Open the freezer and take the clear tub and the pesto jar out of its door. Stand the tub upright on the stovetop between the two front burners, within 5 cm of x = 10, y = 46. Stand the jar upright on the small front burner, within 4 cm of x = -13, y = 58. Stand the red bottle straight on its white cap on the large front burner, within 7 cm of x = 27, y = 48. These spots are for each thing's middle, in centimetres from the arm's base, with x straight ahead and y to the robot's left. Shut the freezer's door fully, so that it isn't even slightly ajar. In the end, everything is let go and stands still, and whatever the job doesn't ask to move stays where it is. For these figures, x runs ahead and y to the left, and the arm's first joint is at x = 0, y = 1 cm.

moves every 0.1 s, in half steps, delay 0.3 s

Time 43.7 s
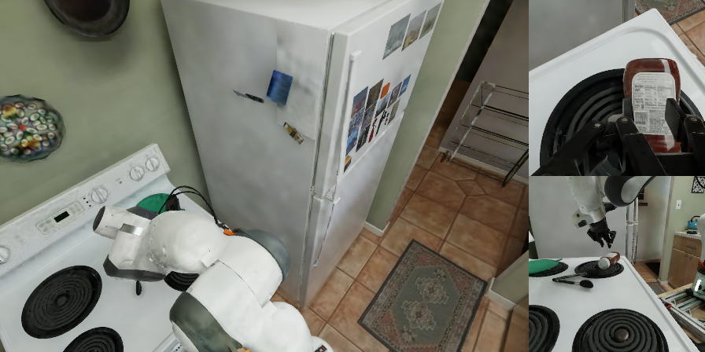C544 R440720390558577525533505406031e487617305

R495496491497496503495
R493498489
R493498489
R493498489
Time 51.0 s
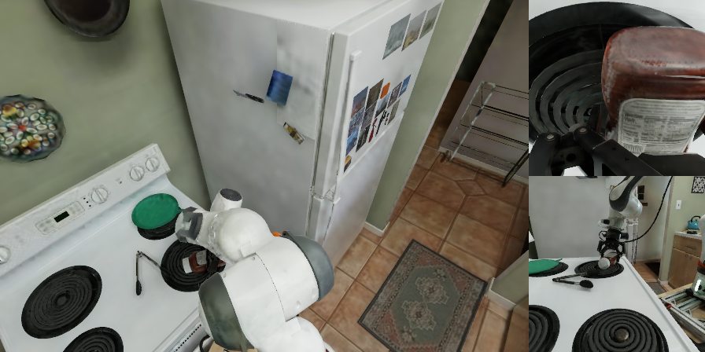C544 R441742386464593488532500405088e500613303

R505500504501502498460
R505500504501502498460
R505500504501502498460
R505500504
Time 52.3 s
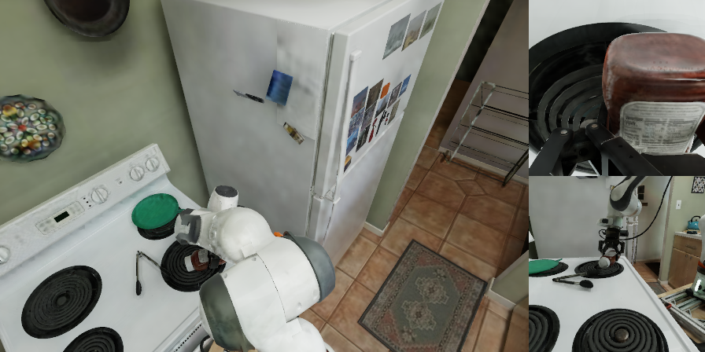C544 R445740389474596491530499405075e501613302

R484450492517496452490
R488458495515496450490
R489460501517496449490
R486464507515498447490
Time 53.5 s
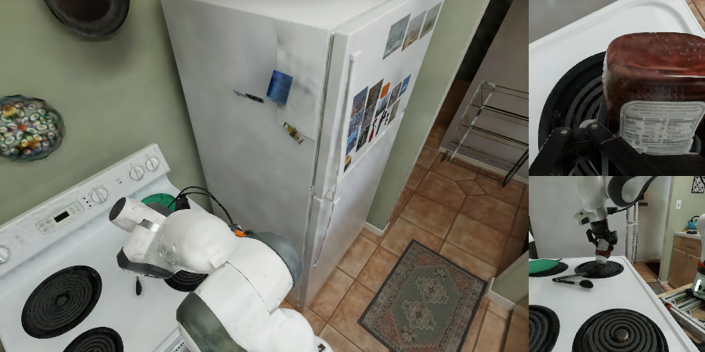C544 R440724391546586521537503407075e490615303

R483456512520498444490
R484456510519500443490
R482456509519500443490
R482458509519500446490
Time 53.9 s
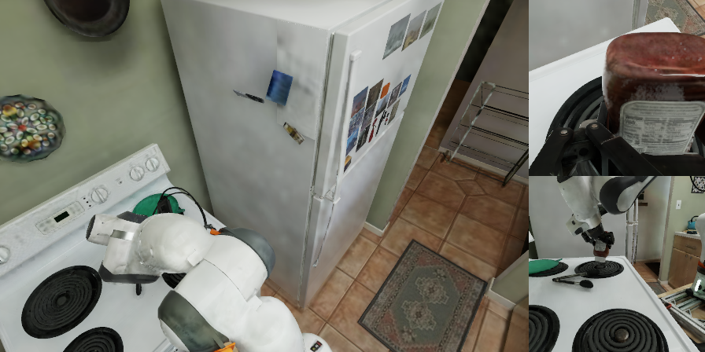C544 R438721393566569531540503408075e479621308

R485478506515502457490
R490496502510504472490
R497506500505504481490
R503504500503504487490
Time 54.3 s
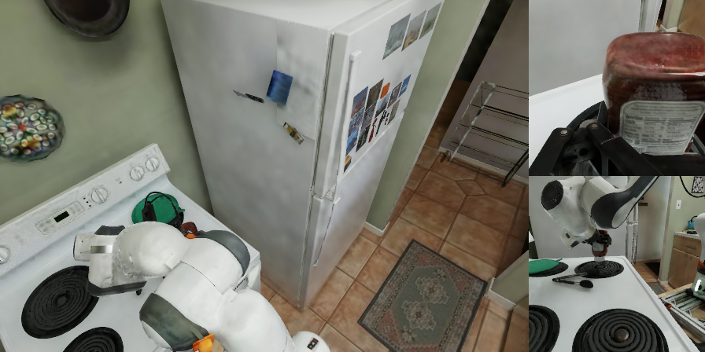C544 R436718394580547538542501409075e469628311

R505498497503504490490
R504488495502504491490
R502486494504502493490
R502486494504502493490
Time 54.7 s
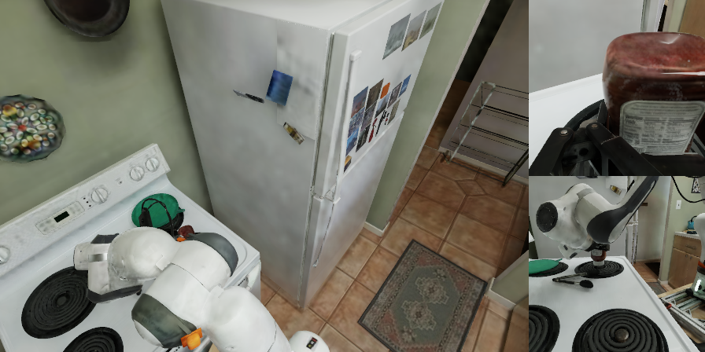C544 R434724395583541538542500409075e463633314

R502490494504502493490
R502494494501502493490
R502500494501502493490
R502502494501502493490
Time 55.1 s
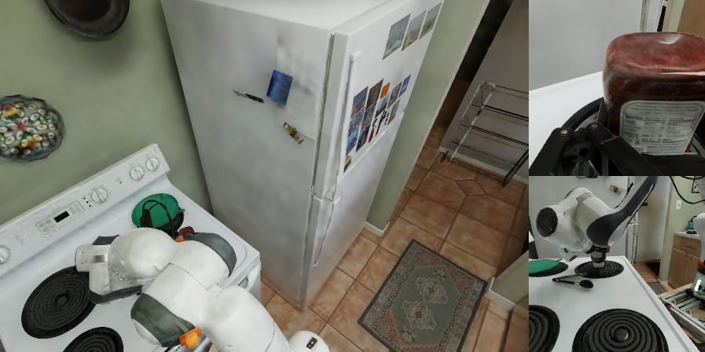C544 R434725395583540538542500409075e462634315

R502502494501502493490
R502502494501502493490
R504502493501502493490
R505502494499502494490
R505502494
R505500494
R505500494
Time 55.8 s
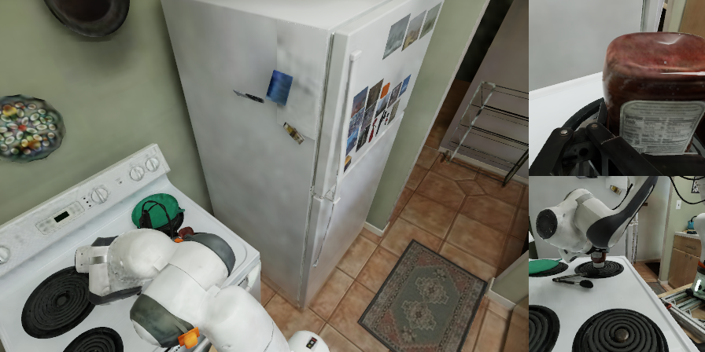C544 R434725395583539539542501409075e462635315

R504500495
R504500495
R503500497
hold
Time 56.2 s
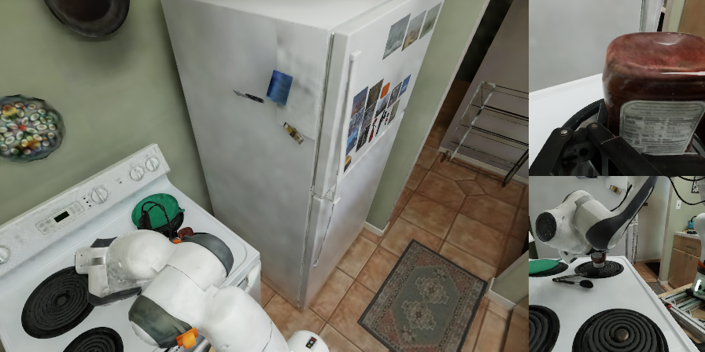C544 R434725395584537538541500409075e461635315

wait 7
R503500497499500502514
R503500497499500502513
R501500496500500500513
R500498500500500500507
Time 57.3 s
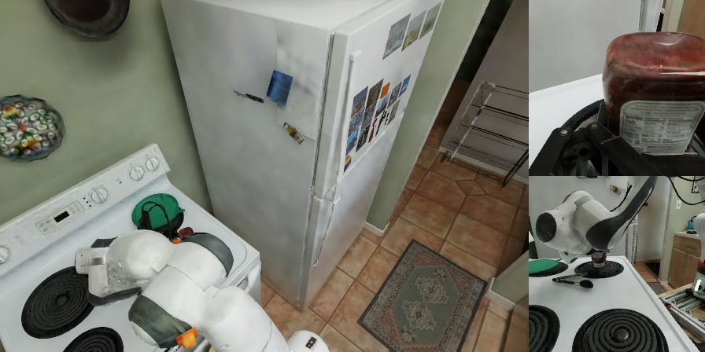C544 R435725395585537538541500409075e461635315

R499496504
R499494504
R497494503
R497494503
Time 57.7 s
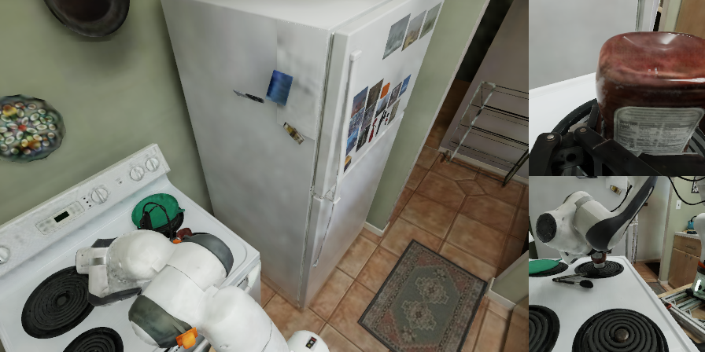C544 R435726394585538537540499408088e461635314

R497494503
R497494503
R497494503
R478470495
R457444485
R457402485
R466374487
R493360486498494506500
R517358486494490511500
R548364477490480518500
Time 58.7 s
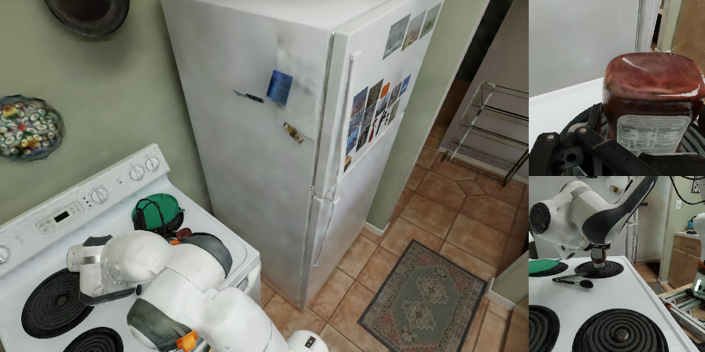C544 R431718393585537538541500409088e462634313

R575372466488470524500
R568418468489474519500
R553462474493480515500
R531500482496488507500
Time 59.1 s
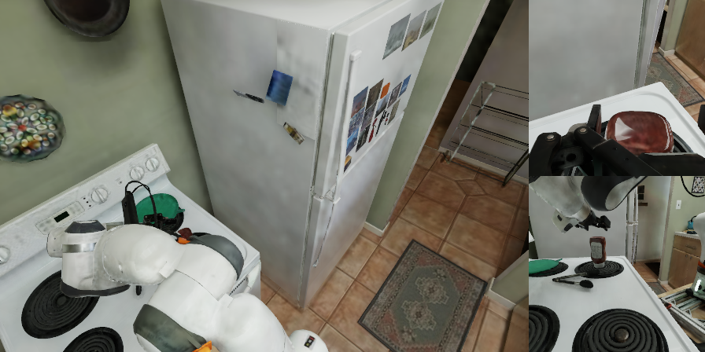C544 R431696392581543540545499411088e470625307

R512524489497492503500
R501530496
R497526500
R497514500
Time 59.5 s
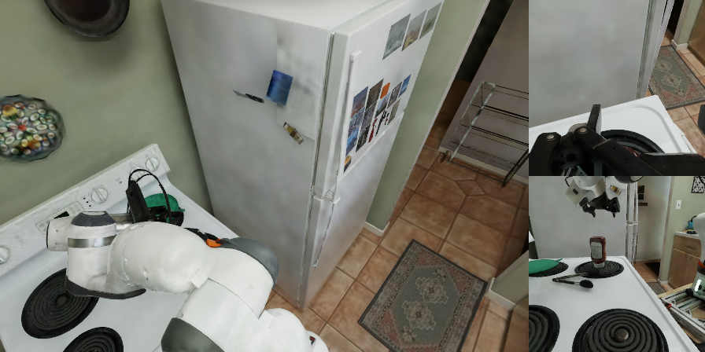C544 R439685389575549545552500415088e484616299

R497504503
hold
R497496500
R498496499
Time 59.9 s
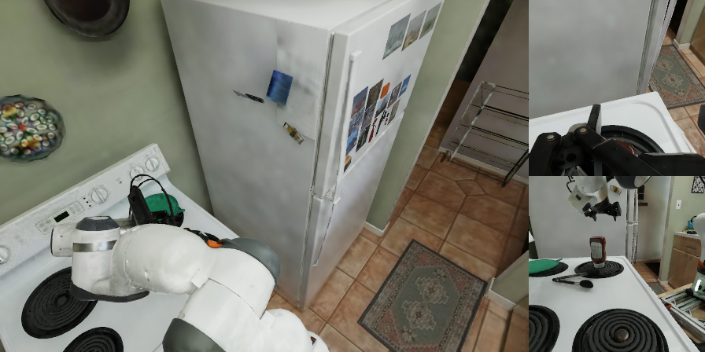C544 R439689388574549546554498416088e485616298

R498496499
R500496500
R500496500
hold
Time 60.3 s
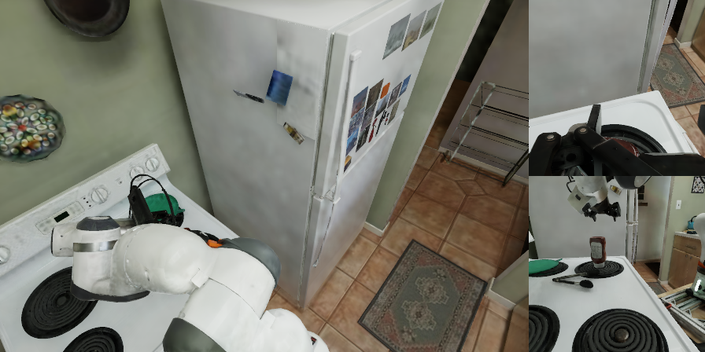C544 R439689388573550546554499416088e485616298

hold
hold
hold
hold
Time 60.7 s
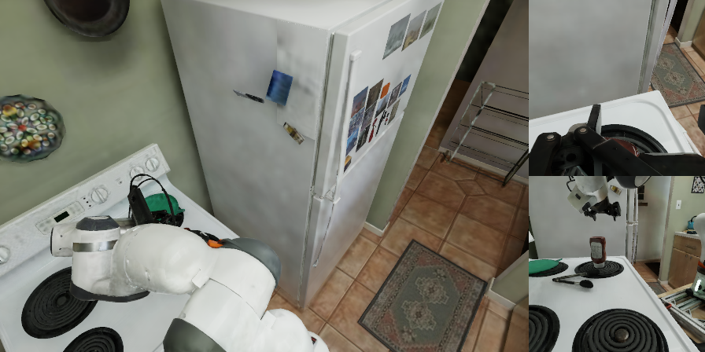C544 R439689388573550547554500416088e485615298

R509496510e504498501
R535484539506500499500e518494500
R577468580513498500500e541486495
R629452617520496498500e568478484
R683442639524492496500e595472470
R732436641524486494500e618468449
R679456589514486493500e595474452
R699462567509484492500e605478434
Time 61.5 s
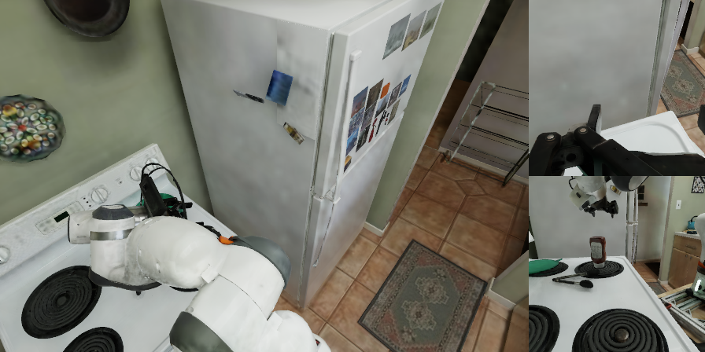C544 R449684401574546550553507416088e490614298

R716468547507478488500e610484415
R751478532506474484500e621490392
R774500499498472483500e623500368
R759530455492468485500e615512346
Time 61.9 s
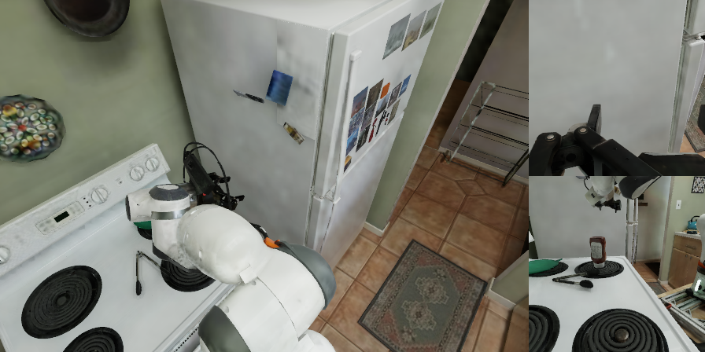C544 R477676419573539556555514418088e501611294

R717556415486466488500e600524333
R666576385482464490500e580536329
R615588372481462492500e559544336
R572588373481464495500e541550347
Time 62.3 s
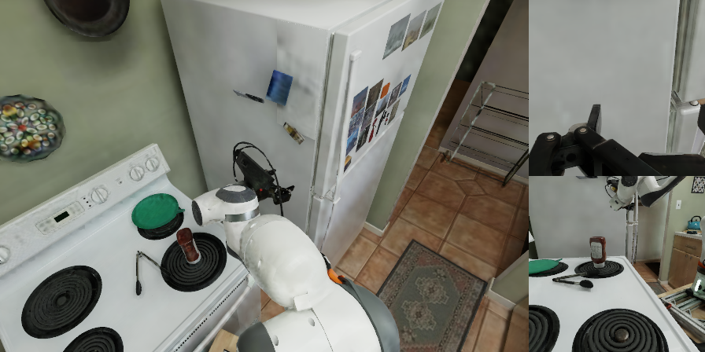C544 R521674424569530566566511426088e518610278

R540582383484468497500e526550366
R518564403486474498500e517546392
R507542433490482499500e511536421
R502520460494488498500e510524451
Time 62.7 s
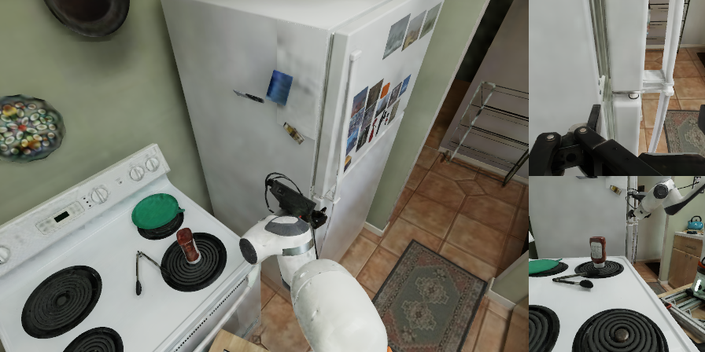C544 R541688409558534574578504438088e525615258

R503504481497494497500
R506500492
R508498496
R510500498
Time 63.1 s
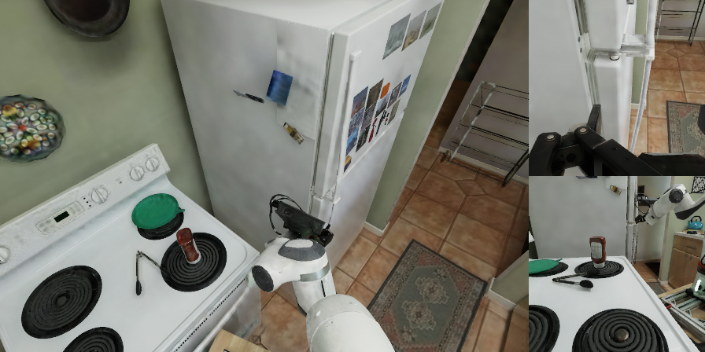C544 R542695399551537578583502445088e527619247

R510500498
R508500499
R506498499
hold
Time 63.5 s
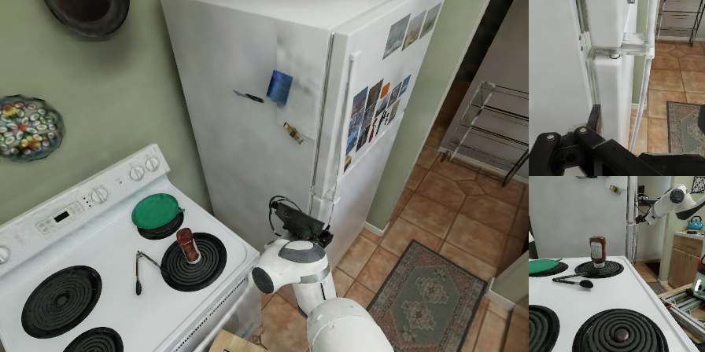C544 R541695398550537578584501445088e527620246

hold
hold
hold
hold
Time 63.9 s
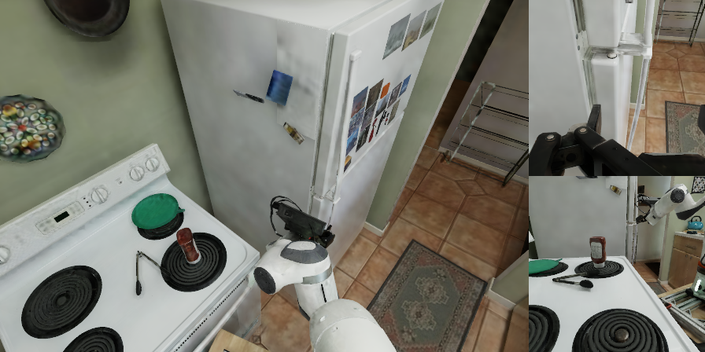C544 R542695398550538578584500446088e527620245

R519478527500500500460
R539454553500500500460
R557434579500500500460
R567426598498500499462
R560446597498500499472
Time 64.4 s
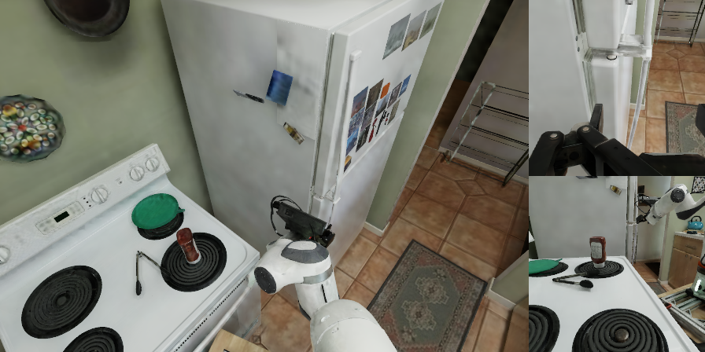C544 R543693398550537578584500446080e527620246

R548470589496500499483
R531490578496498499493
R516500562
R512502554
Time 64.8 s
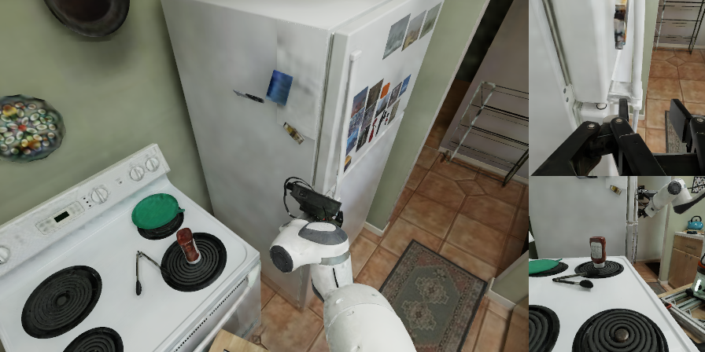C544 R553682407551536578584501445039e528618251

R509502549
R508500543
R507500542
R505502541
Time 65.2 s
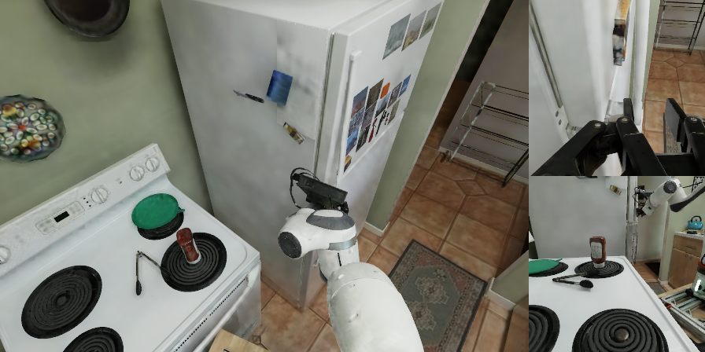C544 R557681413550537578584500446036e528615258

R502502541
R502502541
R501502537
R499502533
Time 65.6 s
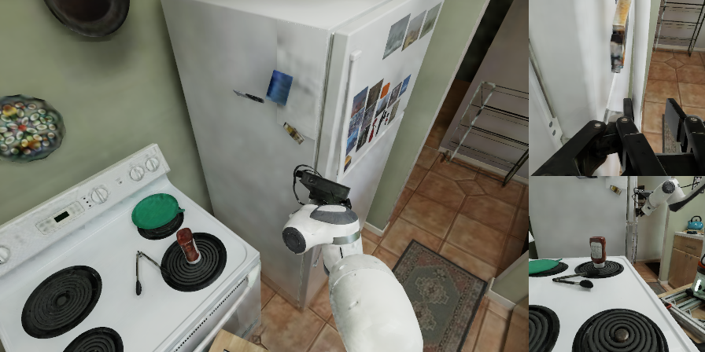C544 R560681416550537578584498446036e528614262

R495502527
R494502523
R492502522
R492502522
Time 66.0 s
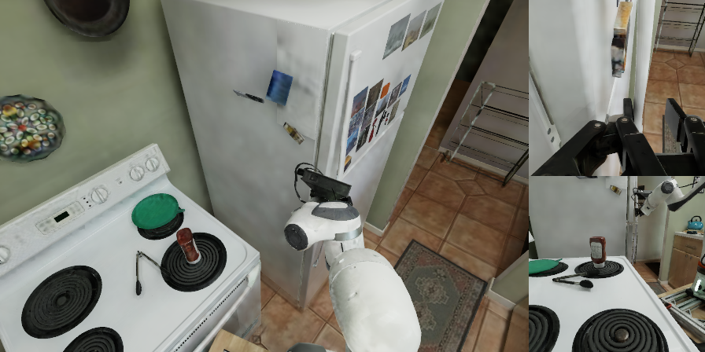C544 R561681418550538578585498447036e528613264

R493502520
R494502516
R498502509
hold
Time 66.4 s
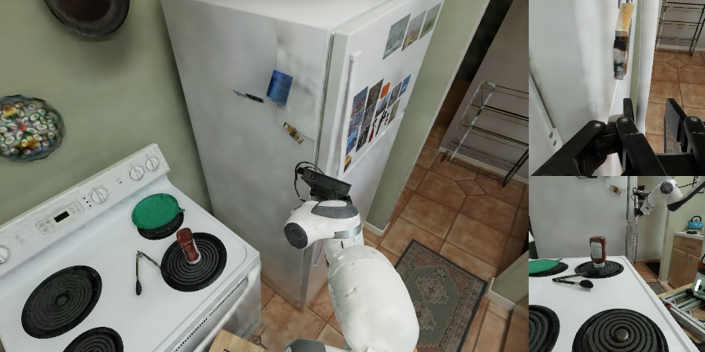C544 R561681420550537578584499446036e528613266

hold
R501498496
R499498494
R498498496
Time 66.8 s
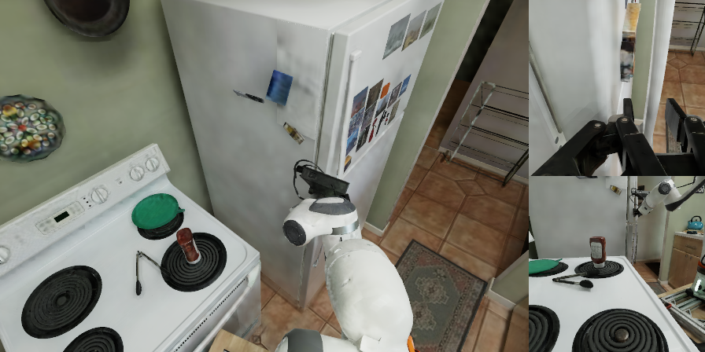C544 R560681422550537578584500446036e527612268

R498498496
R498498496
R498498496
R498498496
R498498496
R498498496500500500464
R498500496500500500464
R498502496500500500467
R498504496500500500478
R502504494500502500486
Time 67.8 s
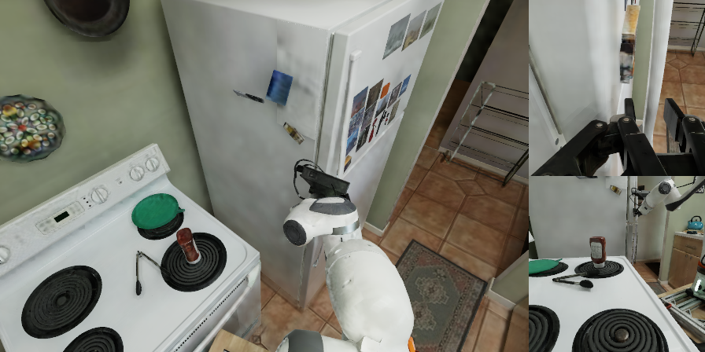C544 R560681422550537578584500446028e527612268

R502504494500502500486
R502504494500502500486
R502504494
R502504494
R502504494
R502504494
R520504483
R538504470500500500490
R557504456
R576504443499498502490
R600504430
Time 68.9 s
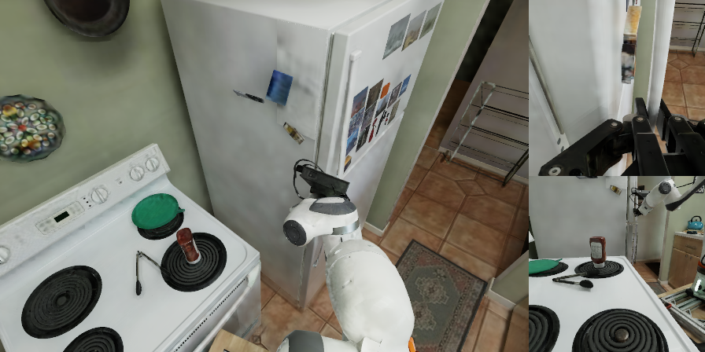C544 R560681422549537579585500447014e527613268

R617504418497500503490
R608504426
R606504432
R589504446497500503490
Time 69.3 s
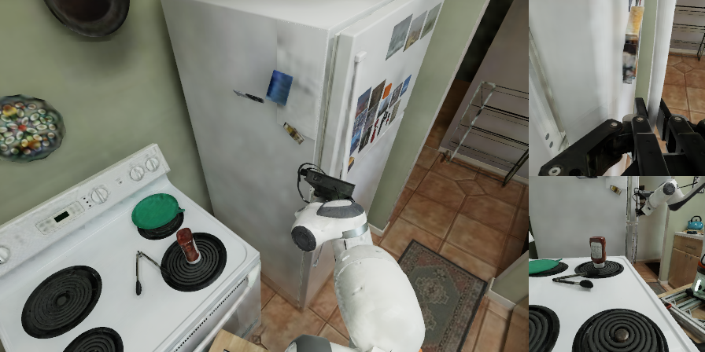C544 R564681419546536581587499451014e529614265

R555504468497494503490
R538504479497492503490
R530504483497490503490
R514504493496490505524
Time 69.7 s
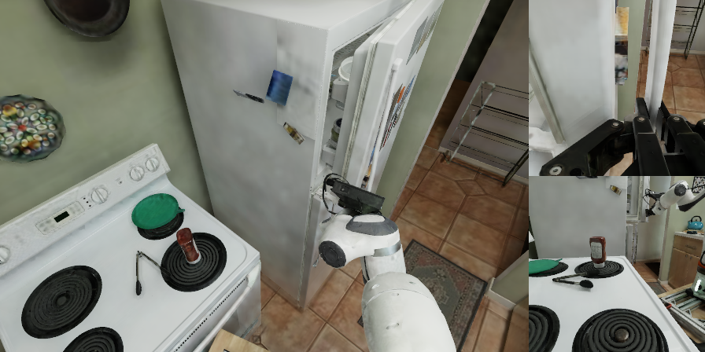C544 R582680407550536579585500447012e532616257

R503504497498492506524
R496504502498492506524
R499496507499494502514
R501492508498496499505
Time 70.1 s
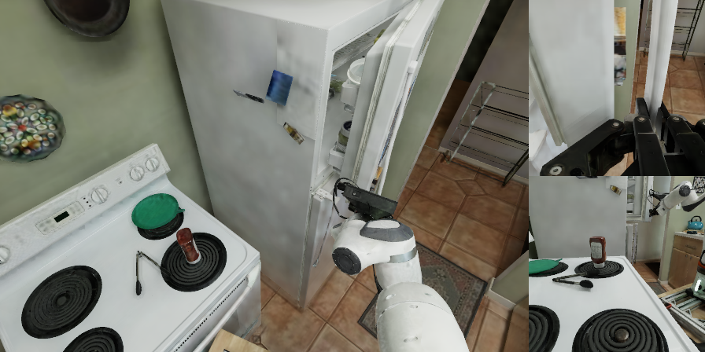C544 R587681404549536580585499448017e534618255

R501490511
R503490513
R504488511
R504490511
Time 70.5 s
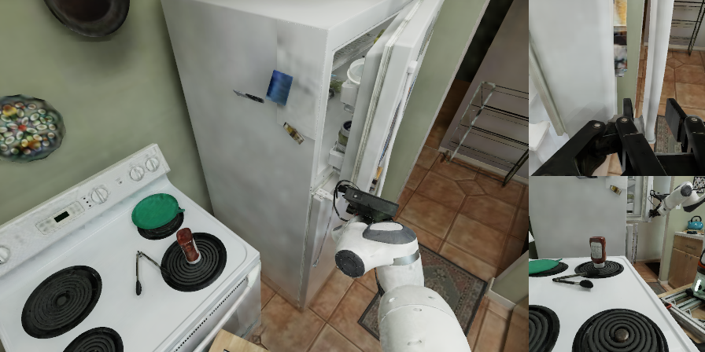C544 R587682403547538580586501449036e534618254

R505496507
R505502504
R503504503
R489502475501502498500
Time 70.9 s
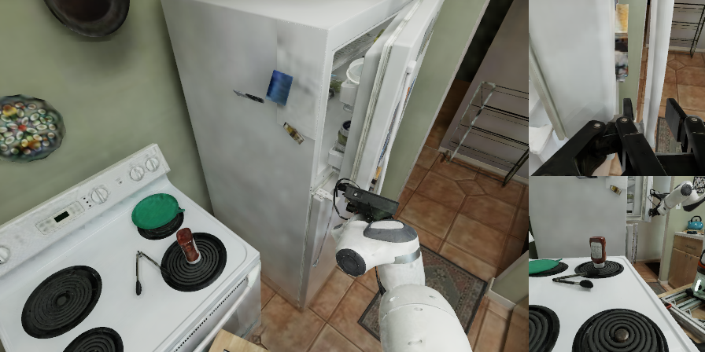C544 R586680404546537581587501450036e534618255

R475500448501504498500
R472498440
R457494420504512498500
R448488410504518501500
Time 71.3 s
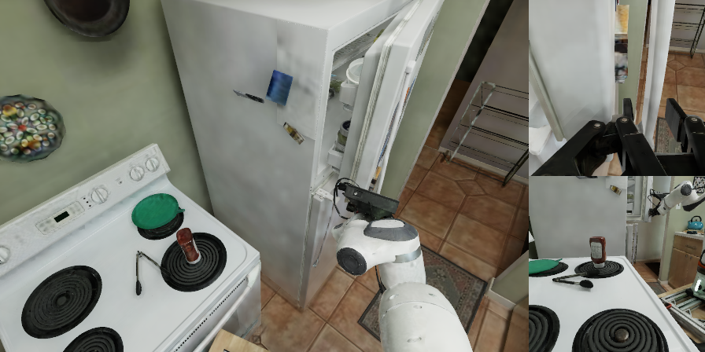C544 R586681404546537581587500451036e533618255

R450490417506520499500
R441486443503526497474
R431486471503532497474
R427488488501532496477
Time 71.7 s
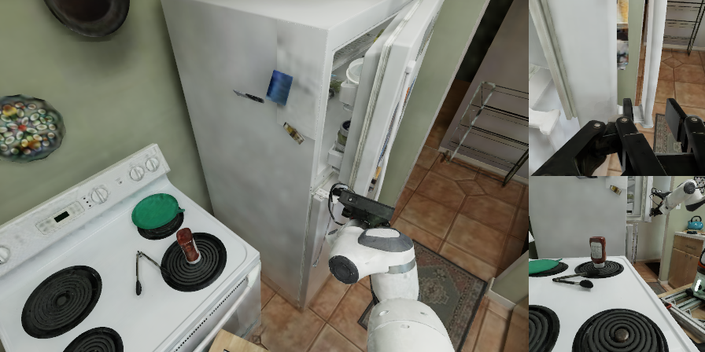C544 R581680397547538580586501449036e527619249

R425494503498532496477
R433496509498530496488
R437494513497530495490
R459500505495526496500
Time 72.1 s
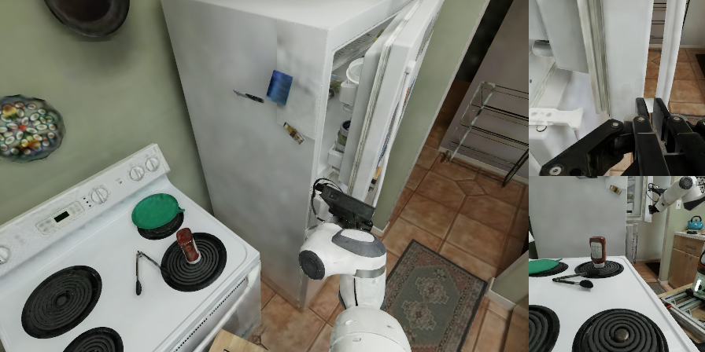C544 R569675397555536575580502440011e516619244

R465502520495524496500
R471498535497524497500
R468490554497526497500
R479494545497520497500
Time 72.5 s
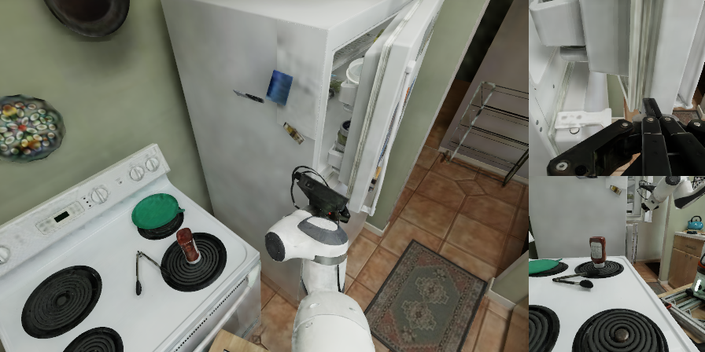C544 R558673401563536569573502432000e512618247

R505494554497520497500
R534496559498522499500
R548494558498524499500
R564494535500524500500
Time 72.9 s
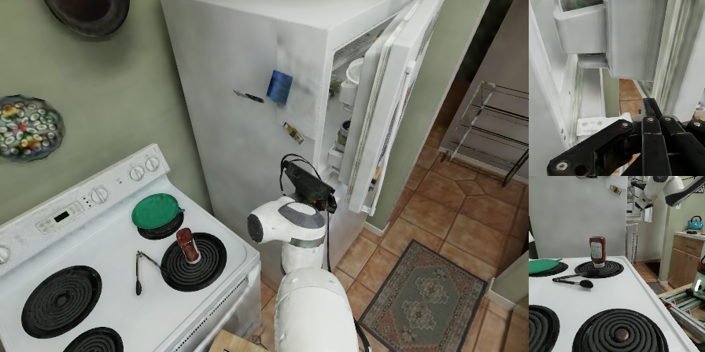C544 R552670408568536564569501427000e512614255

R580496510499524502500
R593496476500524500500
R598492451503524497500
R598490438503522497500
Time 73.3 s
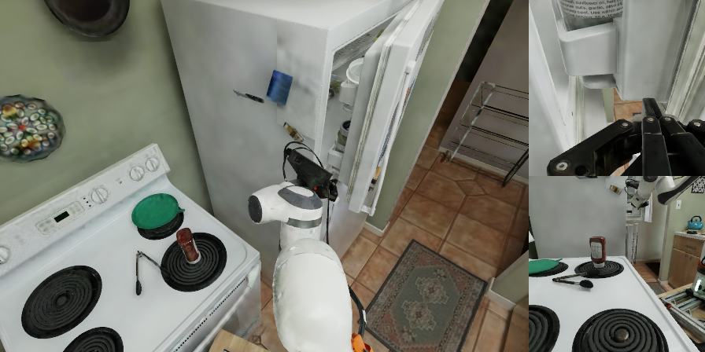C544 R557668417572535560564500423000e512611265

R596486432501520496500
R595484426501518496500
R583486431501516496500
R587486427499516494500
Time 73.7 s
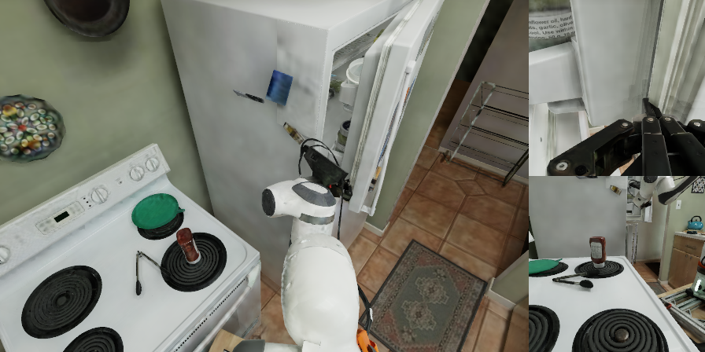C544 R568667415576536555558500419000e512611267

R587488427498514496500
R588490425498514496500
R571494434500512497500
R575494435500512497500
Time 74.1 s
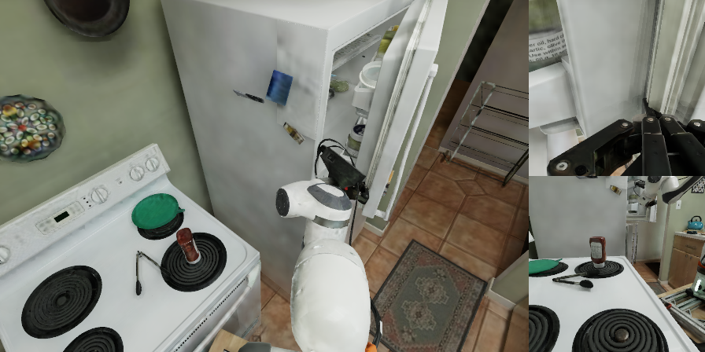C544 R579665409580534550553501415000e513611265

R577492436500510497500
R584492437500510497500
R573492444498510499500
R580488444500512497500
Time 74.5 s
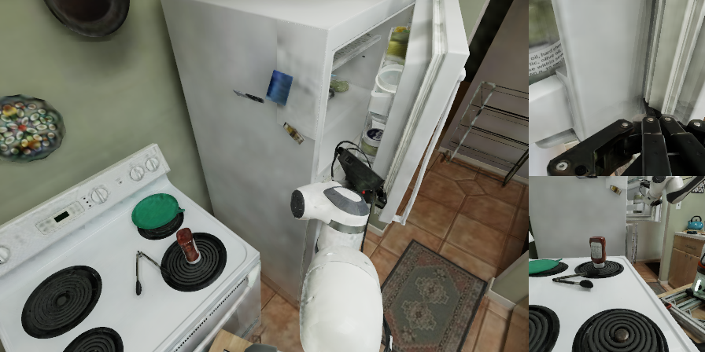C544 R592663402583534545548501412000e513612263

R583484447500512497500
R589484449500512497500
R577488457497510497500
R583490460497510497500
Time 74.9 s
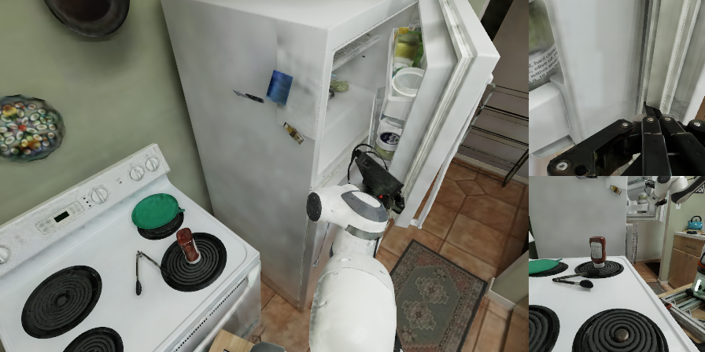C544 R603662396585533542544501410000e514612262

R588492464497512497500
R595492464497512497500
R582494470498510496500
R588492469498512496500
